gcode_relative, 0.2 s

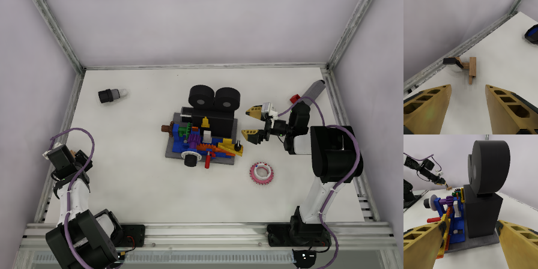R 364 -149 133, 27 96 -9, 96 -28 -5, 79. L 232 469 79, 56 45 -70, 70 -71 10, 55. Camera -159 -4 966, 49 2 -87, 0 -100 -2

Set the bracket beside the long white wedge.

T1 G91 G1 X0.0 Y0.0 Z0.0 A0.0 B0.0 C0.0 S79.6
T2 G91 G1 X0.4 Y0.0 Z0.3 A0.1 B0.1 C0.0 S55.1
